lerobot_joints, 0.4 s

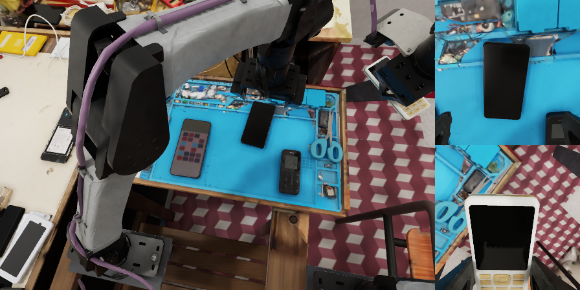R joints 5 92 86 -68 5 -35, 346 -234 209, 27 -7 -96, 61 -76 23, 43. L joints -37 129 114 -73 -3 -32, 361 -19 109, 7 1 -100, -10 -100 -1, 89. Camera 51 -2 560, 37 14 -92, 17 -98 -8
{"right_j1.pos": 5.2, "right_j2.pos": 92.4, "right_j3.pos": 85.7, "right_j4.pos": -67.7, "right_j5.pos": 5.3, "right_j6.pos": -35.2, "right_grip.pos": 48, "left_j1.pos": -37.5, "left_j2.pos": 128.7, "left_j3.pos": 114.2, "left_j4.pos": -72.5, "left_j5.pos": -2.7, "left_j6.pos": -32.0, "left_grip.pos": 99}

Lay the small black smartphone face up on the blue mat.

{"right_j1.pos": 4.6, "right_j2.pos": 92.2, "right_j3.pos": 85.8, "right_j4.pos": -65.2, "right_j5.pos": 5.2, "right_j6.pos": -31.8, "right_grip.pos": 34, "left_j1.pos": -38.6, "left_j2.pos": 131.7, "left_j3.pos": 115.6, "left_j4.pos": -73.6, "left_j5.pos": -3.8, "left_j6.pos": -30.0, "left_grip.pos": 100}
